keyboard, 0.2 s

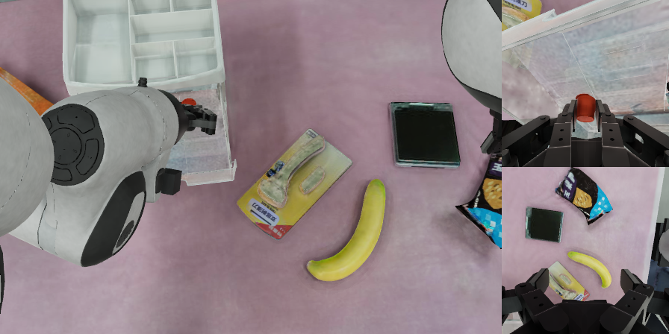R 255 552 349, 1 100 0, 10 0 -100, 85. L -92 698 440, 21 78 60, -97 8 24, 22. Camera 860, 0 89 45, 100 0 0

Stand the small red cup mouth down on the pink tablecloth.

L> a2 r6 s4 x22
